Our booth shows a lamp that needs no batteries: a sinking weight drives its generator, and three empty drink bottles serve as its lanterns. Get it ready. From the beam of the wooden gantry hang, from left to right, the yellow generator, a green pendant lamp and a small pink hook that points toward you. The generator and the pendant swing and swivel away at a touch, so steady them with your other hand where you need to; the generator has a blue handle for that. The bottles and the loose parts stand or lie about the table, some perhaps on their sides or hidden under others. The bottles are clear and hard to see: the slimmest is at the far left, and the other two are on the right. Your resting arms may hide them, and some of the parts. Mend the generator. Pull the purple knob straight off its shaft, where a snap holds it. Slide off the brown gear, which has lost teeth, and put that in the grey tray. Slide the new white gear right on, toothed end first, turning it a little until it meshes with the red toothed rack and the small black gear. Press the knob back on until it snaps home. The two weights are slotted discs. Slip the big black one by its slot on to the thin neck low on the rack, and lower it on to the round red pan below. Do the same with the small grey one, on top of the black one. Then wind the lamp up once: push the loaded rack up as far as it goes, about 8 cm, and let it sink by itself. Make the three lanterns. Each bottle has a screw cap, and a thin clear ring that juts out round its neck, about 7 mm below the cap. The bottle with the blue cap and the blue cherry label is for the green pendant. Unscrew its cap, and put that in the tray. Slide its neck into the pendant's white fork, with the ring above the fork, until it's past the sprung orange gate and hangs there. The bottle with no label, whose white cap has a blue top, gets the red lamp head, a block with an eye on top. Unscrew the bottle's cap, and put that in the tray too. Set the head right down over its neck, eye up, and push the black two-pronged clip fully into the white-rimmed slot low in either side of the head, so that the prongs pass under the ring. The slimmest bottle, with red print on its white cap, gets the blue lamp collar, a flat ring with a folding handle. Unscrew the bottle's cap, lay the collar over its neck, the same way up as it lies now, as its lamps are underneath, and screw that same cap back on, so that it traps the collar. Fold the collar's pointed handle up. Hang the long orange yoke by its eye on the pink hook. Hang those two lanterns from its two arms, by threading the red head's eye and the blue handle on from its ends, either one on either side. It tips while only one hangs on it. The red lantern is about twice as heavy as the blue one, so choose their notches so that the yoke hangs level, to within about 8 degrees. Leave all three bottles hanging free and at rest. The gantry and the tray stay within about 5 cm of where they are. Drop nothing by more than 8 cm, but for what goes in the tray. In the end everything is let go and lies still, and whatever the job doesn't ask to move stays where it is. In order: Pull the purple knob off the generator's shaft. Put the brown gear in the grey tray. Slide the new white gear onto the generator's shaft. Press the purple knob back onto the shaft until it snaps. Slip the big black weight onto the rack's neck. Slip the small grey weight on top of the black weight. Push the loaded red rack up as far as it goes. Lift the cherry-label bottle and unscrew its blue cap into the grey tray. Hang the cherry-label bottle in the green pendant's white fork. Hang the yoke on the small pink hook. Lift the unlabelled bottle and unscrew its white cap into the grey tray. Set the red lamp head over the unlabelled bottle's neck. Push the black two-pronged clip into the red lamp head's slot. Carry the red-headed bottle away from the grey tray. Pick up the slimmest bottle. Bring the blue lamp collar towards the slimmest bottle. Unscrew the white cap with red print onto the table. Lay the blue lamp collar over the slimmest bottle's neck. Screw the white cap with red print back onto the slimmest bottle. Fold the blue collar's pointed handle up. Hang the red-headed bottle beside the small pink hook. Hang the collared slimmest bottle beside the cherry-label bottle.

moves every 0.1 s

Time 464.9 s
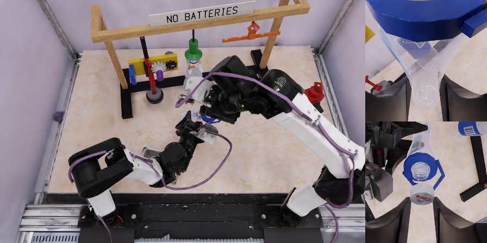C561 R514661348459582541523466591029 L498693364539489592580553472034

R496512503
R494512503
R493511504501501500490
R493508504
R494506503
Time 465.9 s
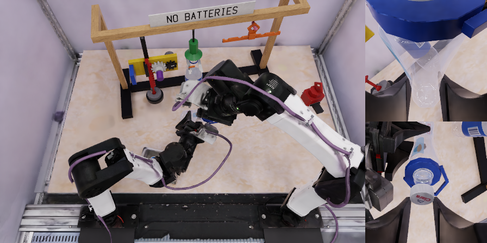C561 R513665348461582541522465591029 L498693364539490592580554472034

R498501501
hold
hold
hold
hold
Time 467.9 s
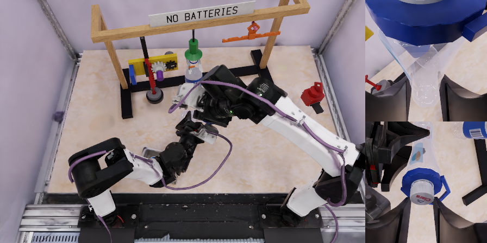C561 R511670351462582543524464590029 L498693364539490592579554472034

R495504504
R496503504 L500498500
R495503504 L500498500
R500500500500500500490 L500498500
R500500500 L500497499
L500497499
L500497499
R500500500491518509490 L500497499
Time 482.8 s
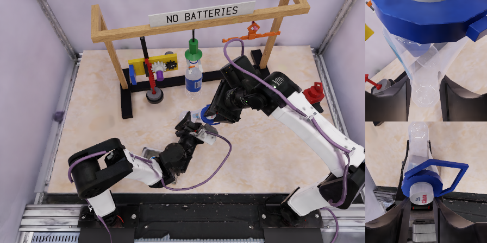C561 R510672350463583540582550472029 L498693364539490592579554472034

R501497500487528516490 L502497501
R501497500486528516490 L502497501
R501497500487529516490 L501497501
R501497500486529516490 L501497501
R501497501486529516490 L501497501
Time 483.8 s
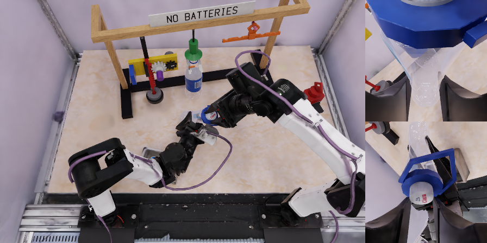C561 R510672349462583540552555435029 L499694364540491591579554471034

L499497501
R502501501 L500497500
R502500501 L500498500
R502500501500499499517 L500498500
R502500500500499499517 L500498500
R501501500500499499516
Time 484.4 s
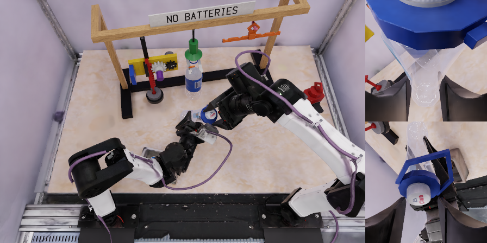C561 R510672349462584540553555435043 L498693364538490592580553473034

hold
L500502499
L501502499
L501502499
R500498501 L500502499
L500502499
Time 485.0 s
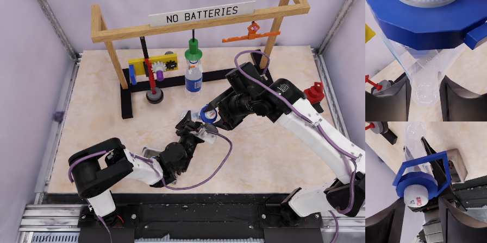C561 R510672349463584540554554436044 L498692364538489592580553473034

L500502499
L500502499
L500502499
L500502499
L500502499
L500502500
L500502500
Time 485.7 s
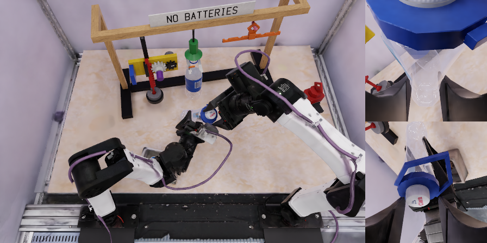C561 R510672349462584540554555436044 L499692364539489592580553472034

L499502500
L499502500
L499502500
hold
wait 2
R506487494502499499500
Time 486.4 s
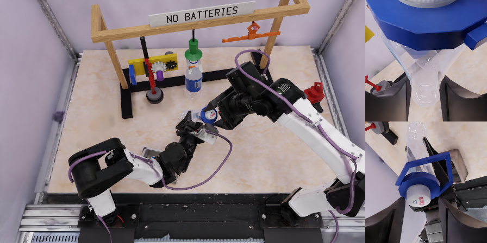C561 R510672349463584540554555436044 L499693364539489592580553472034

R512475488504498498500
R514473487504498498500
R516478489509495495500
R517485491514492491500
R517488495519489488500
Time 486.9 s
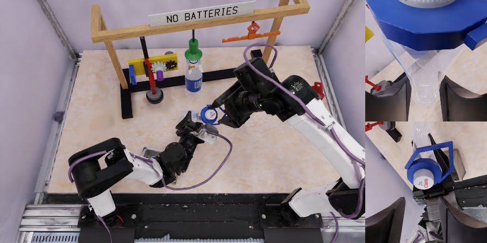C561 R514664347463582545558558443044 L499693364539490592580554472034

R516488498523488487500
R514489499524487487500
R512491501525487488500
R512497504525487487500
R510500505525487487500
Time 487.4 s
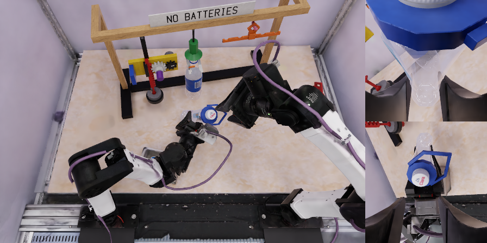C561 R519661346466574558573560468044 L499693364539490592580554472034

R509501506526487487500
R508500507527486488500
R508500507527486488500
R507499508527487489500
R506501508527487489500
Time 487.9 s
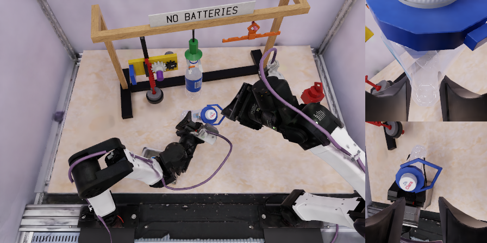C561 R523663346465563569584554493044 L499693364539490592580554472034

R505502508528487489500
R505503508528486489500
R505502508528486489500
R504503508528486490500
R504505509528487490500
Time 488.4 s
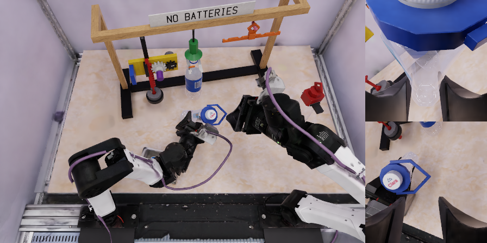C561 R527667347460549578590539522044 L499693364539490592580554472034

R504508508527486490500
R504508508527486491500
R503509507527485491500 L504495501496506499490
R502510506528484491500 L509490501492513498490
R501511505528484491500 L514485501489519497490
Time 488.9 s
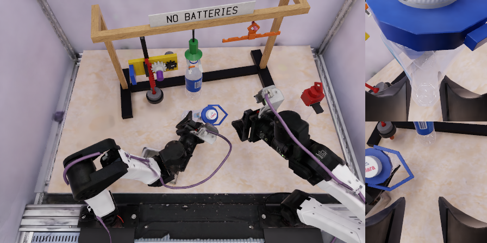C561 R532675348454534582589517542044 L499693364542493590578554468034

R500511505528483491500 L517482502487522495490
R497503503522487495500 L522488501486524496490
R494495502516490498500 L527494500485525498490
R491489501511493501500 L527498499484526498490
R492491501508495502500 L527498498484526497490
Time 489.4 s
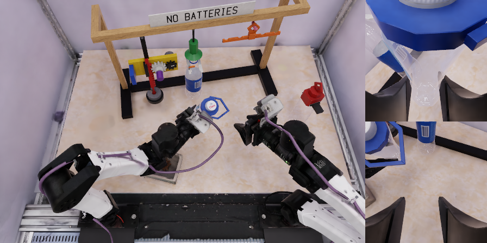C561 R534678349446522582584500555044 L503688366562503578569545444034

R495496500505497502500 L526496497484526496490
R496499500504497502500 L525495496485526495490
R497500500502498501500 L525495495486527494490
R498500500 L524497496486527494490
L525502496485527495490
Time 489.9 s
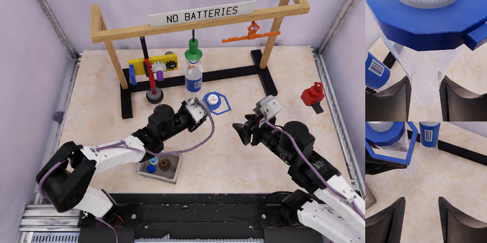C561 R532677350444518581582499557044 L509688367582513555550530419034

L526508496485527496490
L525512495484526496490
L524514495485526496490
L521514495486525496490
L519512496488523496490
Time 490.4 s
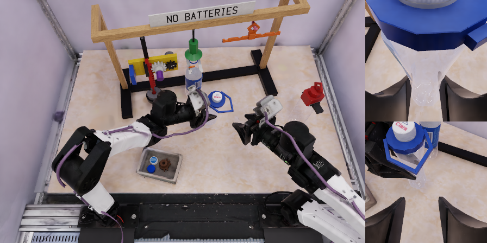C561 R532677350444518581582499558044 L515695368594518529527512404034

L516510496489520496490
L514507496491517496490
L512504497493514496490
L510503499494512497490
L509501501496511497490
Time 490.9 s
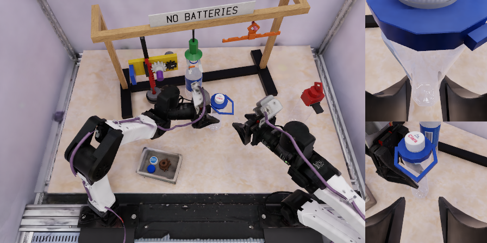C561 R532677350444518581582499558044 L518700366598518512511502401034

L509501503496510497490
L508502502496509497490
L506502502497506498490
L504500502498504498490
L504496503500503498490
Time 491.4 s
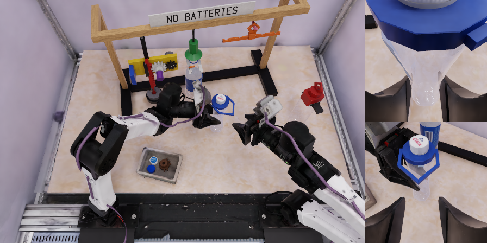C561 R532677350444518581582499558044 L520702366598517503503497400034

L504495504500502498490
L504495505
L503496506
L503497505
L501499503
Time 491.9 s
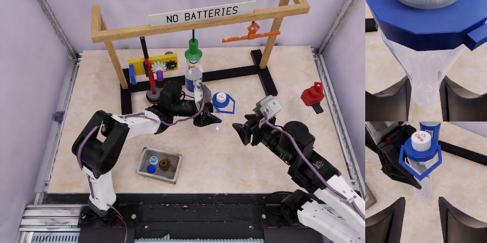C561 R532677350444518581582499558044 L521701367599516501502497400034

hold
hold
hold
hold
hold
hold
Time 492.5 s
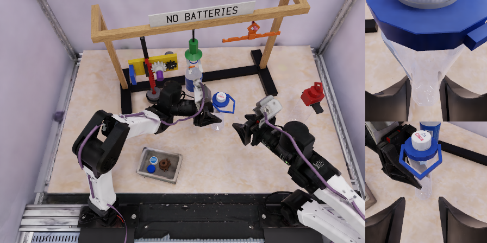C561 R532677350444518581582499558044 L521701367599515501502497400034

R494506506502501502486
R488513512503501503486
R483512520504502503489
R481508525503502502500
R484493522503502503500
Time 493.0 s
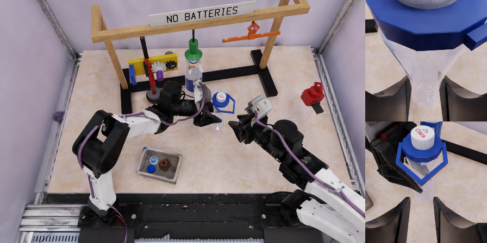C561 R528684354444520580582498557030 L521701367599515501502497400034

R489481517505501504500
R494468510506501505500
R496456506507501506500
R497457505506501505500
R497465504503501503500
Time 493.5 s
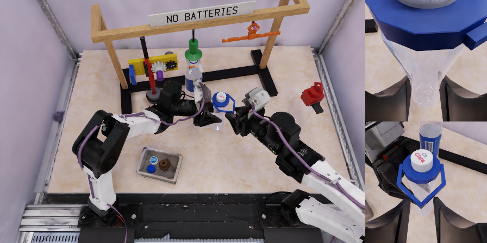C561 R526676358444516581582498557030 L521701367599515501502497400034

R497473505
R495477507
R493480510
R492481511
R491484512
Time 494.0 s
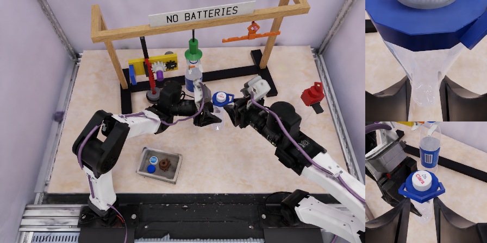C561 R524670360444516581582498557030 L521701367599515501502497400034

R492485511
R492487510
R495489507
R495489507
R495490507
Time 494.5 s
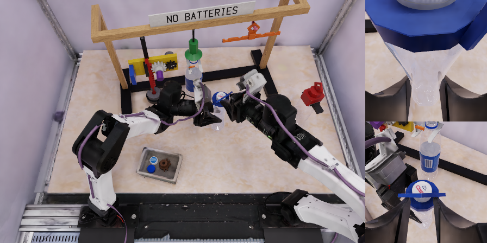C561 R522667364444517581582498557030 L521701367599515501502497400034

R494489509
R493489509
R494488508502501502500
R496487506503501503500
R497487504503501503500
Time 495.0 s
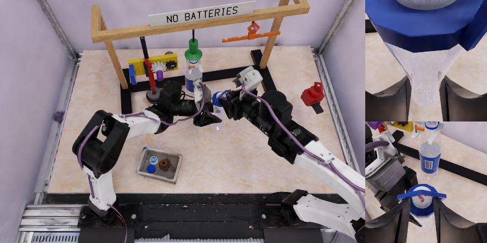C561 R520668366444519581582498557030 L521701367599515501502497400034

R498486503503501503500
R498487503503501503500
R498486503503501503500
R498487503503501503500
R498490502502500502500
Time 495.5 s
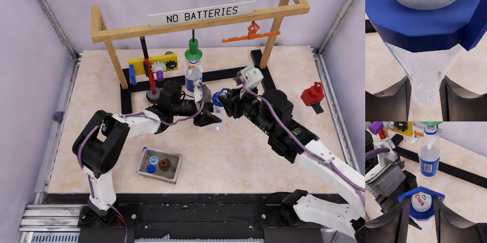C561 R520666367445516582583499556030 L521701367599515501502497400034

R498494501
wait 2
R500503499
R500503499
R500503499
R500502499
R500502499
R500503499
R500502499
R500502500
R500502500
R500502500
R501503500
R501502500
R501502500
R500502500
R501502500
R507504491500500500540 L501500504500492499490
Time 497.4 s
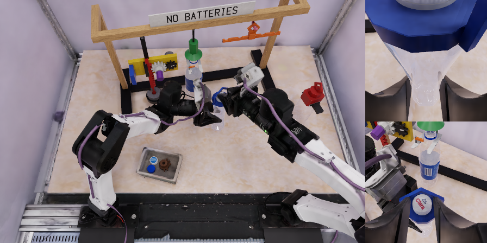C561 R520664367445515582583499556035 L521701367599515502502497400034

R514505481500500500540 L502499509500484499490
R522507474500501500537 L502499512500477499490
R528509471499501500510 L501498511499474498490
R535513482499503499506 L501493511500472497490
R539521494498504499500 L500485514502471496490
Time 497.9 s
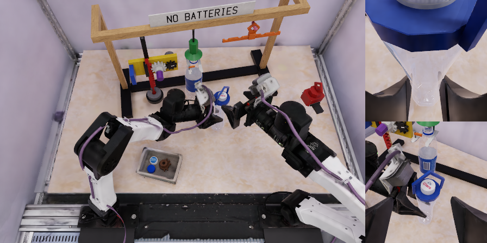C561 R527662359445511583583499556077 L521706371596519523524495403034

R544527506497506498500 L499479517504470495490
R543527509497505498500 L498477518504469494490
R526520505497501499500 L496479513504476494490
R524517504499499499500 L495481513503476495490
R526516504500499499500 L494481513503475495490
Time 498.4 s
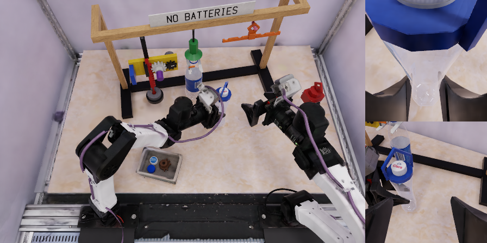C561 R544669363454513588589501546077 L522705376583519552553496416034

R522515503 L495480510503480495490
R527511503502500499500 L496479509504479494490
R526508501504499499500 L496479512504476494490
R522507501504499499500 L496479511504480494490
R527508500504500499500 L498478512504478493490
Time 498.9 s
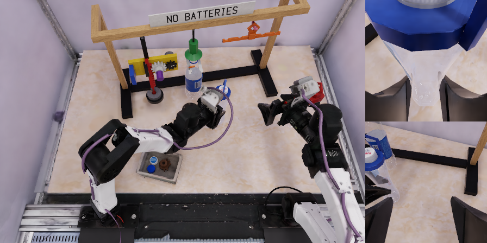C561 R557673365461514591592503539077 L522705377570519569570498429034

R527508498504499499500 L498479515504476493490
R522507497504499498500 L499481514503480494490
R527508495504500498500 L500487512502479495490
R526508492504499498500 L497493512501476496490
R522508493504499498500 L497496510500480497490
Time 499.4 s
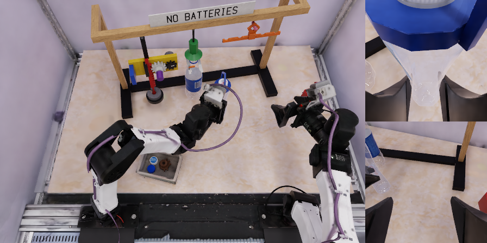C561 R568675364464511593593504536077 L523700382553514583584497446034

R526509491503499498500 L497499509500478497490
R525509489503498497500 L495500510499476498490
R521508490503498497500 L495499509499480498490
R524511488503499497500 L495500508499479498490
R523512487503497497500 L493501508499477499490
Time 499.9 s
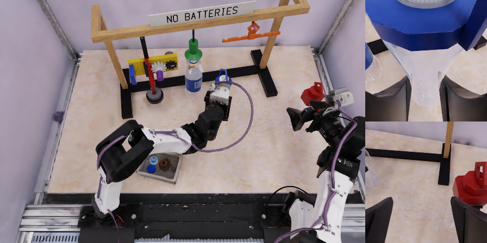C561 R582676360470509595595503530077 L523699386531512594595496469034

R520511489502498498500 L494501507499480499490
R525510488502499498500 L495502506499478499490
R525512488502498498500 L493504505498476500490
R520513490502498498500 L494503505499480500490
R520514500501499498500 L494504504499480500490
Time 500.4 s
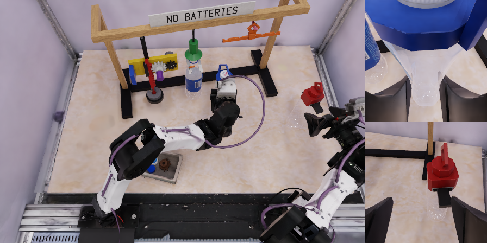C561 R595678356475507597597502525077 L524698390509512599599493492034

R514511509502497498500 L491506502498480501490
R516509513502498498500 L493505503498480501490
R514507516 L494505501498482501490
R508502515502500497500 L492507498498485502490
R504496514503500496500 L492508497498487503490
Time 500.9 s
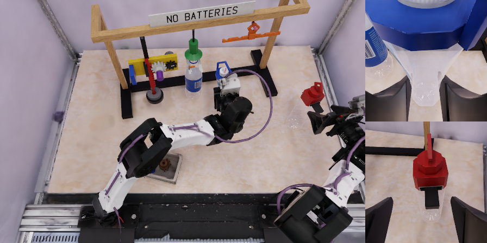C561 R599683361473507596596503527077 L524697392490512599599491511034

R504494513503501496500 L493508497498489503490
R505495513503501497500 L495507497499491503490
R506495512502502498500 L495507496499492503490
R506494512502502498500 L495506495499492503490
R506493512502502498500 L496505496499492502490
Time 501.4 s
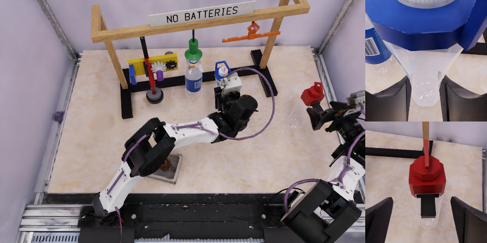C561 R600683365473507596596501527077 L523698394482512598598492519034

R505493510 L497505495499493502490
R504495507 L497505494499495503490
R503495504 L496507494499496503490
R502495503 L496506494499497503490
R502495503 L497506494499498503490
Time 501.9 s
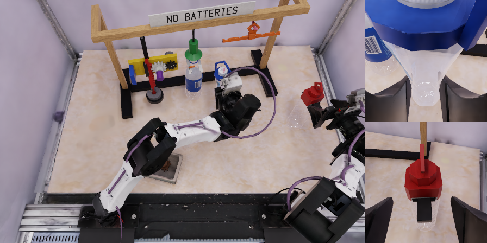C561 R601683366473506596596500527077 L523698393478513597597492523034

R502496502 L498504495499498503490
R501496502 L499503496
R501498501 L499502499
hold
L499499501
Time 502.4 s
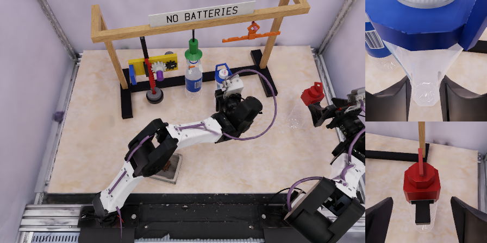C561 R601682367474506596597499526077 L522699392476513596597495525034

L499498501
L500498501
L500498501
L500498501
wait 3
R497509508500498500500
R495516514
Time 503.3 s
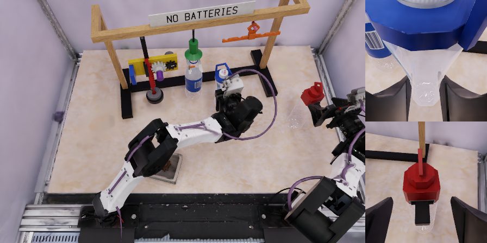C561 R601682368473506596596499527077 L523699392476513596597494525034

R494519517500497500500
R495517516
R496513514501499499500
R495511512
R496510509
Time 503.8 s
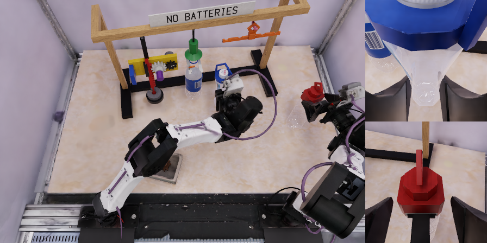C561 R599687375470506595595499531077 L523699392476513596597494525034

R497506507
R497505507
R497505507
R497504508
R498503508
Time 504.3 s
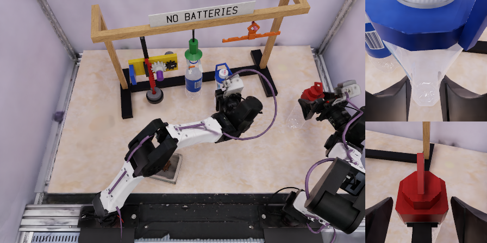C561 R597689378469506595595499531077 L523699392476513596597494525034

R499500506
R500499504
R501498502
R501498501
hold
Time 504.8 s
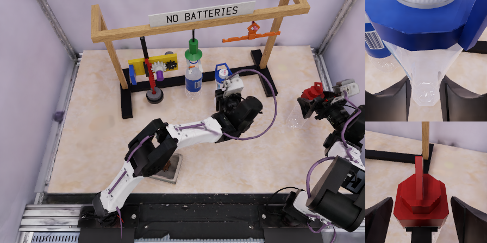C561 R597689379470506595595499530077 L523699392476513596597494525034

hold
hold
hold
hold
R500500500500500500460
R500500500500500501460
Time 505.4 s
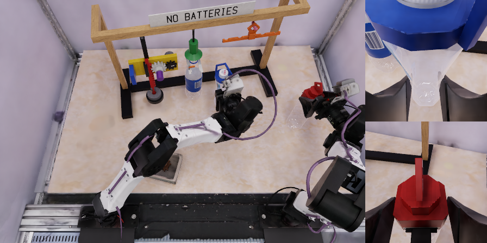C561 R597688379470506595595499530061 L523699392476513596597494525034

R500500500500500501460
R500500500500500500460
R500500500500500500460
R500500499500500500460
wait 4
R498481501
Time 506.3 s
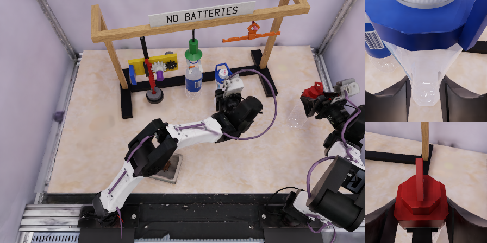C561 R597688379470506595596500530056 L523699392476513596597494525034

R497462502
R487452517501502500490
R477448529503505499490
R471465537502506501490
R475482538499509503490
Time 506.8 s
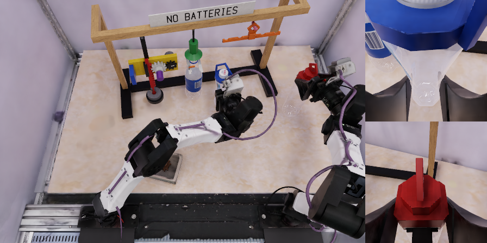C561 R588673388469503595595498531056 L523699392476513596597494525034

R485490538499512503490
R497494528499512502490
R496489528501511501490
R493482530503511500490
R487477538505511500490
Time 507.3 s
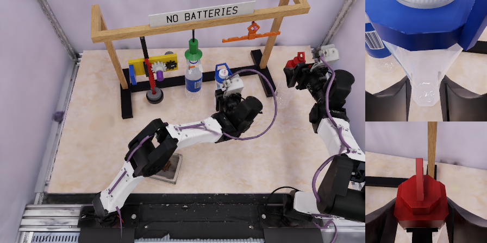C561 R583674398477507597597501523056 L523699392476513596597494525034

R482477539505509500490
R487480535505509500490
R494480530505509500490
R497480525505508500490
R500481517505506500490
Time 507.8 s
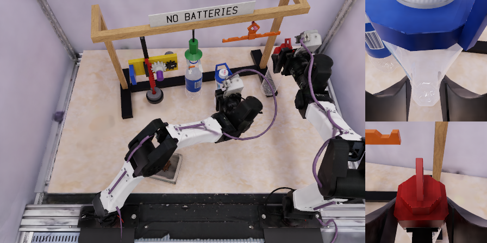C561 R575672411483507598599501517056 L523699392476513596597494525034

R500482514505505500490
R501484513505503500490
R499484514505502500490
R498484513505501500490
R497483512505501500490
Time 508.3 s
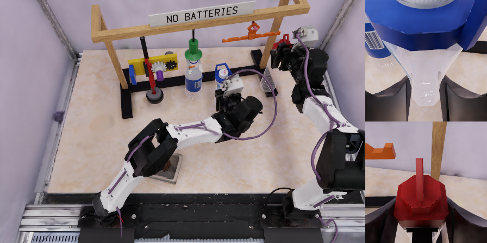C561 R574672416486507599599500514056 L523699392476513596597494525034

R497482511505501500490
R497482511505501500490
R497483509505501500490
R498485507505501500490
R499485504505501500490
